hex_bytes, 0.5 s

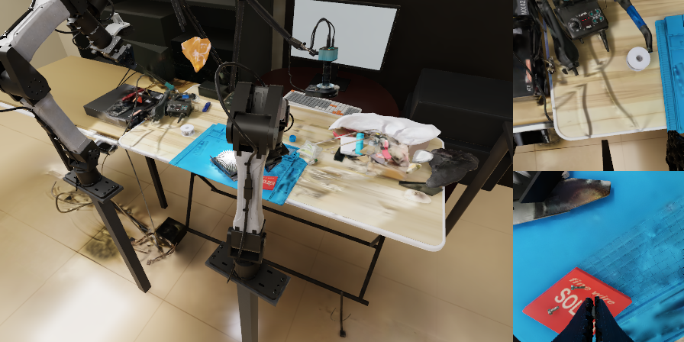R 38 651 749, -8 98 16, 87 -1 49, 4. L -442 385 978, 26 87 42, 84 1 -54, 93. Camera 702, 0 66 75, 100 0 0

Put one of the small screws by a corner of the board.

9387E396E89F8BC5E2FFF80080080080080080000E
